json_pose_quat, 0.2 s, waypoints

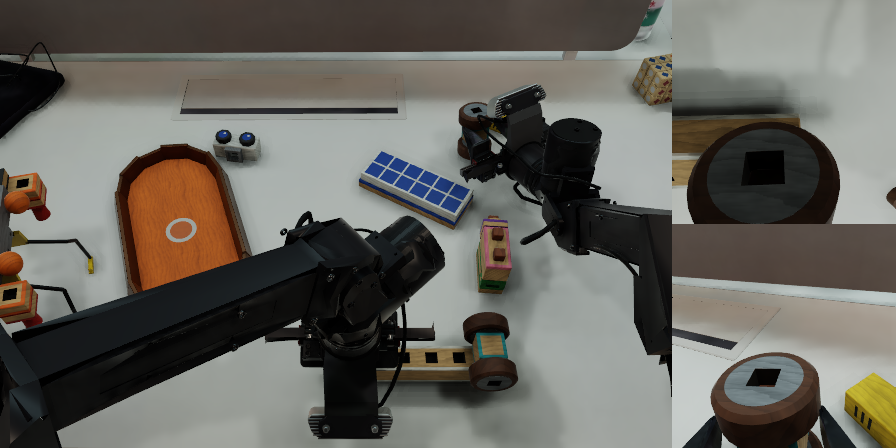R 667 -208 61, 89 41 -20, 42 -91 2, 49. L 304 -2 72, 24 -1 -97, 2 100 0, 31. Camera -1 3 698, 61 1 -79, 0 -100 -2
{"right": {"position": [0.667, -0.208, 0.061], "rotation": [0.129, -0.755, -0.175, -0.618], "gripper": 0.049}, "left": {"position": [0.304, -0.002, 0.072], "rotation": [0.122, 0.009, 0.993, -0.002], "gripper": 0.031}}

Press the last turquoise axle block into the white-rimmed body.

{"right": {"position": [0.663, -0.209, 0.045], "rotation": [0.131, -0.772, -0.174, -0.598], "gripper": 0.018}, "left": {"position": [0.304, -0.003, 0.069], "rotation": [0.121, 0.010, 0.993, -0.001], "gripper": 0.019}}
